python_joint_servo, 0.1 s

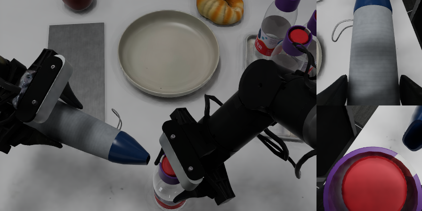R joints 34 102 -63 39 62 -112, 199 -29 117, -32 48 -82, 83 56 0, 56. L joints -18 80 -56 -31 64 105, 237 137 180, 2 -48 -87, -95 26 -16, 54. Camera 30 -34 688, 45 7 -89, 16 -99 0
right.servo_j([0.602, 1.772, -1.107, 0.689, 1.085, -1.957])
right.gripper.move(0.056)
left.servo_j([-0.306, 1.391, -0.982, -0.541, 1.109, 1.836])
left.gripper.move(0.054)

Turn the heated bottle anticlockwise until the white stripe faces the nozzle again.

right.servo_j([0.602, 1.788, -1.129, 0.676, 1.137, -1.991])
right.gripper.move(0.040)
left.gripper.move(0.030)
